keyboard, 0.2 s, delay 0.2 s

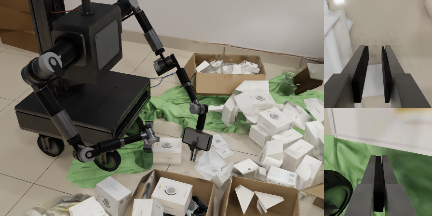R -65 1317 1581, 4 81 59, -5 59 -81, 0. L 171 1364 1498, -18 94 -30, -85 1 53, 11. Camera 1387, 0 56 83, 100 0 0

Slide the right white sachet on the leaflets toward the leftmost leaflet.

L> f1 s2
